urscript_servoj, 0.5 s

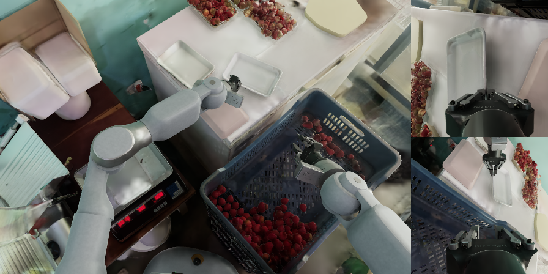R joints -91 -34 49 118 54 -22 -13, 547 -254 385, 69 23 -68, 72 -20 66, 30. L joints 160 80 -104 -47 -19 18 31, 804 -49 232, 62 -31 -72, -70 19 -69, 6. Camera 156 -39 1283, 36 7 -93, 20 -98 0
servoj([-1.5807, -0.5977, 0.8513, 2.0561, 0.9492, -0.3897, -0.2325]) # right
rq_move(180) # right
servoj([2.7939, 1.4017, -1.8091, -0.8193, -0.3354, 0.3068, 0.5472]) # left
rq_move(240) # left

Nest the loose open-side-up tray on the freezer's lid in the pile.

rq_move(179) # right
servoj([2.7183, 1.2449, -1.8012, -0.8837, -0.3248, 0.1564, 0.6171]) # left
rq_move(246) # left
